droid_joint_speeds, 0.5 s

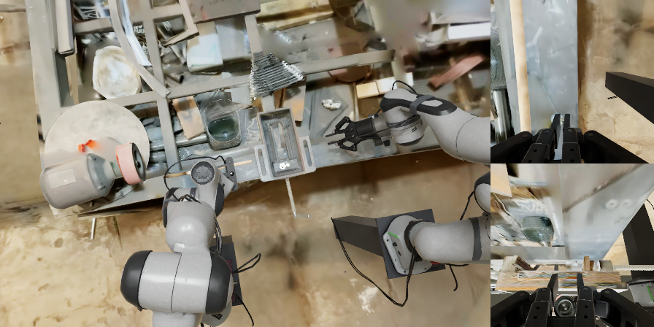R joints -12 16 21 -144 79 130 26, 407 -162 85, -3 81 -58, -100 -4 0, 27. L joints -40 4 22 -166 -9 168 79, 328 309 27, -1 0 -100, -100 -2 1, 8. Camera 230 204 1361, 11 -2 -99, -17 -99 0

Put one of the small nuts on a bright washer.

[0.00, 0.00, 0.00, 0.00, 0.00, 0.00, 0.00, 0.70, 0.02, 0.00, -0.01, 0.00, 0.00, 0.00, 0.00, 0.99]
